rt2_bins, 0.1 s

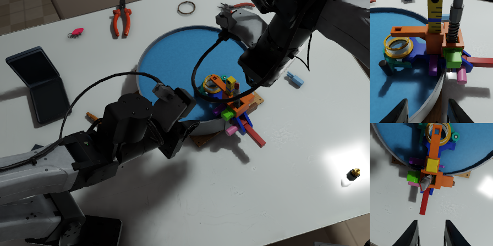R 283 -47 228, 13 21 -97, 83 -56 -1, 24. L 237 78 130, 65 -58 -49, -67 -74 -2, 34. Camera -88 -1 737, 46 12 -88, 13 -99 -7

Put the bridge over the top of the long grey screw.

0 128 128 128 128 128 128 191 129 132 129 130 126 129 164
